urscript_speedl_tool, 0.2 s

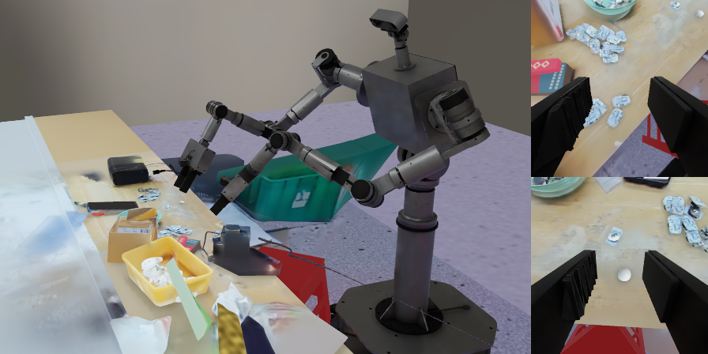R -294 764 2004, -47 84 -26, -47 1 88, 43. L -141 731 1746, -60 77 21, 32 -1 95, 52. Camera 831, 0 34 94, 100 0 0

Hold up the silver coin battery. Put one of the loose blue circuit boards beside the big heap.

speedl(in_tool([0.005, 0.000, 0.021, 0.00, 0.00, 0.00]), a=5) # right
rq_move(104) # right
speedl(in_tool([-0.054, 0.029, 0.156, -0.02, 0.03, 0.04]), a=5) # left
rq_move(72) # left
